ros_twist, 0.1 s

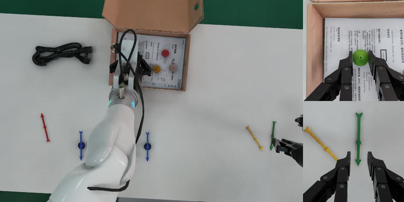R 406 -367 48, 0 0 -100, -7 -100 0, 25. L 673 100 38, 52 -3 -85, -6 -100 0, 23. Camera 589 40 835, -7 0 -100, 2 -100 0

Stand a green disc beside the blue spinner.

right_twist: {linear: {x: 0.000, y: 0.000, z: 0.000}, angular: {x: 0.00, y: 0.00, z: 0.00}}
right_gripper: {position: 0.024}
left_twist: {linear: {x: -0.146, y: -0.051, z: 0.115}, angular: {x: 0.00, y: -0.05, z: -1.23}}
left_gripper: {position: 0.000}
